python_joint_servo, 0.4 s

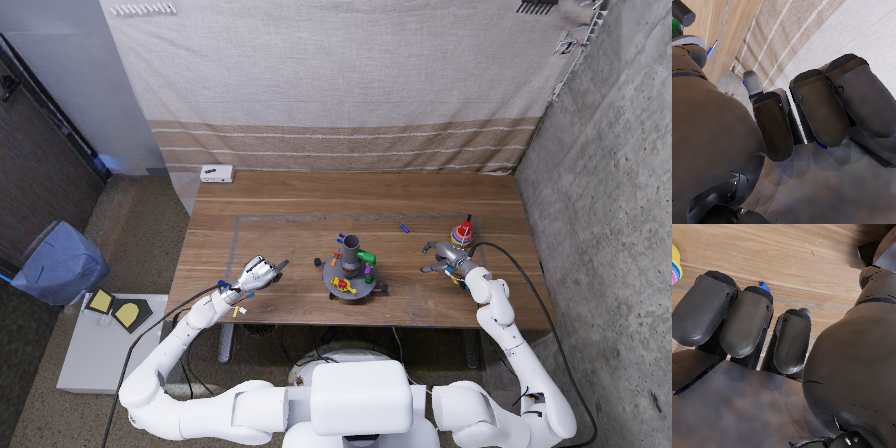R joints -76 -55 18 -130 -11 -21 38, 491 -257 210, 8 44 -89, -96 29 5, 58, tips -56 -131 234, -55 -198 235, -22 -142 136, 2 -144 130, 17 -149 127. L joints 67 85 18 -103 52 -14 55, 485 242 193, 66 -31 -69, 54 -43 72, 37, tips -74 147 215, -72 191 216, -40 150 120, -16 154 117, 1 158 112. Camera -108 40 1402, 54 1 -84, -1 -100 -2
right.servo_j([-1.331, -0.963, 0.323, -2.277, -0.194, -0.367, 0.662])
right.gripper.move(0.058)
right.move_thumb(-0.056, -0.131, 0.234)
right.move_index(-0.055, -0.198, 0.235)
right.move_middle(-0.022, -0.142, 0.136)
right.move_ring(0.002, -0.144, 0.130)
right.move_little(0.017, -0.149, 0.127)
left.servo_j([1.165, 1.484, 0.320, -1.795, 0.910, -0.249, 0.962])
left.gripper.move(0.037)
left.move_thumb(-0.074, 0.147, 0.215)
left.move_index(-0.072, 0.191, 0.216)
left.move_middle(-0.040, 0.150, 0.120)
left.move_ring(-0.016, 0.154, 0.117)
left.move_little(0.001, 0.158, 0.112)

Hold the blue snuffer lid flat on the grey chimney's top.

right.gripper.move(0.060)
right.move_index(-0.055, -0.197, 0.235)
left.servo_j([1.522, 1.516, 0.075, -1.741, 0.700, -0.218, 1.021])
left.gripper.move(0.039)
left.move_thumb(-0.074, 0.148, 0.215)
